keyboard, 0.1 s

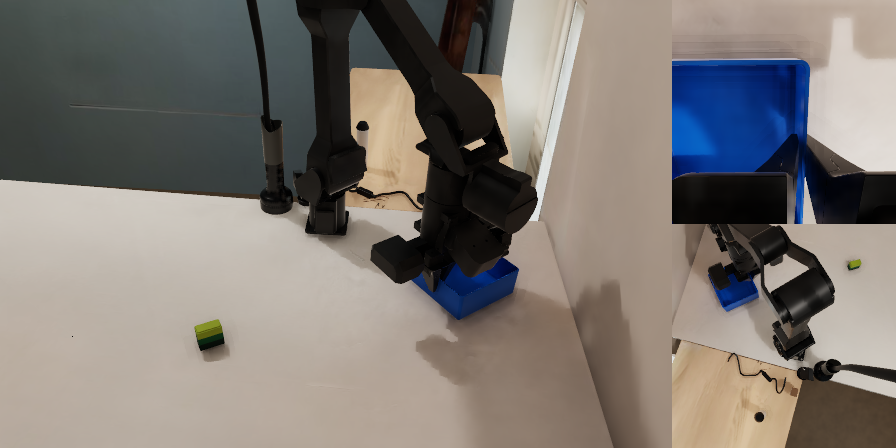R 134 551 651, -2 100 2, -83 -1 -55, 1. Camera 581, 0 57 82, 100 0 0

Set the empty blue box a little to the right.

> a1 r7 s1 x1
